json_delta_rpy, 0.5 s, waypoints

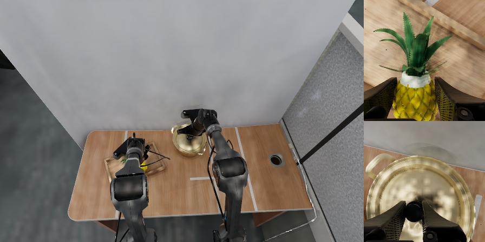R 454 -41 97, 22 26 -94, 24 -95 -21, 22. L 328 214 45, 8 14 -99, 78 -62 -2, 50. Camera -83 32 998, 57 -3 -82, -4 -100 1

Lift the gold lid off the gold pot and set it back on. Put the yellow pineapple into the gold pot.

{"right": {"position": {"x": -35.8, "y": -42.2, "z": -1.0}, "grip": 0.11}, "left": {"position": {"x": -4.5, "y": -12.8, "z": 76.4}, "rotation": {"roll": 0.4, "pitch": -2.4, "yaw": -4.0}, "grip": 0.40}}
